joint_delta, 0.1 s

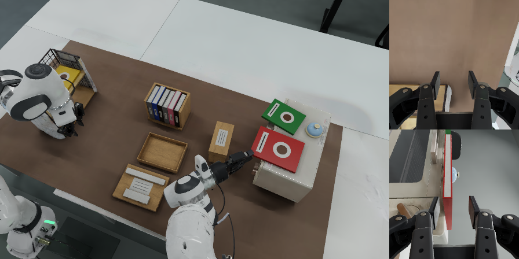R joints -9 -13 42 -154 -100 104 57, 498 -363 219, 77 -63 3, -2 2 100, 41. L joints -32 -35 7 -141 6 106 62, 350 299 225, 0 4 -100, -100 -7 0, 46. Camera 5 -341 1189, 46 19 -87, 38 -93 0

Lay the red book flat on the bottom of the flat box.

R488519489514478515506501 L481487483446471547473502
